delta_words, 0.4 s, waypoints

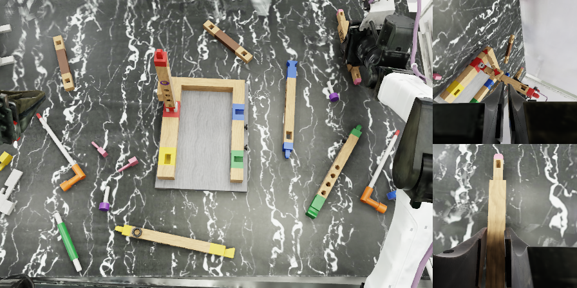R 337 780 546, -9 50 86, 99 -1 11, 20. L -284 547 280, 13 57 81, 15 -82 56, 0. Camera 803, 2 94 34, 100 -2 0

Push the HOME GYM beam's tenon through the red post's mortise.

R left 46 up 52 near 9 tipnear 3 ccw 11 tipright 2 close 12 L tipaway 0
